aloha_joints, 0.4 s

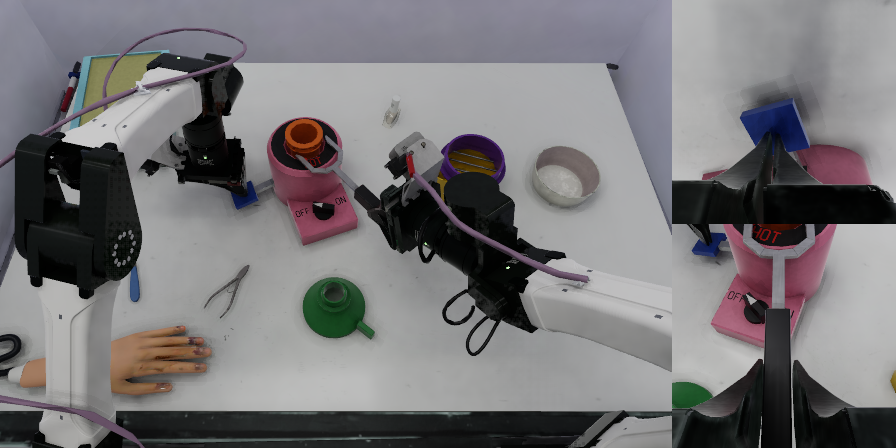R joints 34 88 38 29 -6 -1, 343 -53 128, 72 61 -33, 64 -76 0, 18. L joints -15 133 113 -71 -5 -104, 436 176 38, 1 8 -100, 100 0 1, 0. Camera -35 16 727, 51 -1 -86, -1 -100 1
[-0.264, 2.329, 1.977, -1.242, -0.086, -1.821, 0.00, 0.597, 1.528, 0.661, 0.507, -0.103, -0.014, 0.19]

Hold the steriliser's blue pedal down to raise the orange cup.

[-0.264, 2.329, 1.977, -1.242, -0.086, -1.821, 0.00, 0.601, 1.542, 0.677, 0.515, -0.098, -0.018, 0.00]
